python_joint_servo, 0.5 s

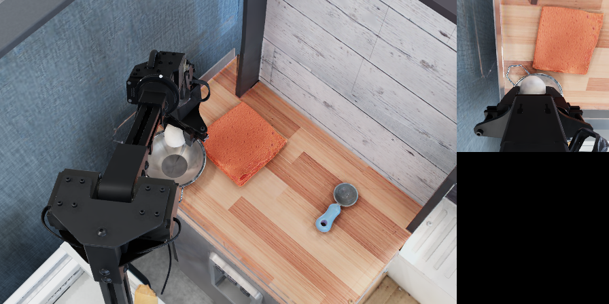R joints 36 12 17 0 58 34, 261 191 75, 1 0 -100, 5 -100 0, 34. Camera 12 -133 853, 31 29 -91, 68 -73 0
arm.servo_j([0.631, 0.203, 0.293, -0.008, 1.019, 0.589])
arm.gripper.move(0.034)

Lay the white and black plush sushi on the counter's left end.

arm.servo_j([0.557, 0.438, -0.049, -0.003, 1.133, 0.504])
arm.gripper.move(0.020)
